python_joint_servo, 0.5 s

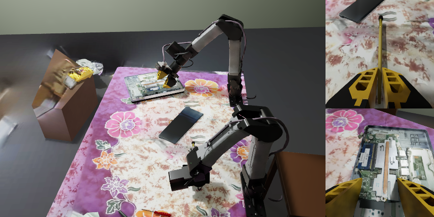R joints -14 98 49 -5 -29 -34, 403 -328 52, 62 34 -70, 49 -87 1, 68. L joints 12 94 42 -47 45 104, 223 238 26, 2 -71 -71, -100 -3 0, 7. Camera 296 946 954, 6 -76 -65, -100 -9 1
right.servo_j([-0.249, 1.715, 0.860, -0.083, -0.500, -0.600])
right.gripper.move(0.068)
left.servo_j([0.201, 1.645, 0.725, -0.823, 0.780, 1.820])
left.gripper.move(0.007)

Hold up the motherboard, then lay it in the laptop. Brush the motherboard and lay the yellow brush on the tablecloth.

right.servo_j([-0.248, 1.755, 0.823, -0.025, -0.496, -0.598])
right.gripper.move(0.028)
left.servo_j([0.198, 1.687, 0.697, -0.761, 0.778, 1.811])
left.gripper.move(0.000)
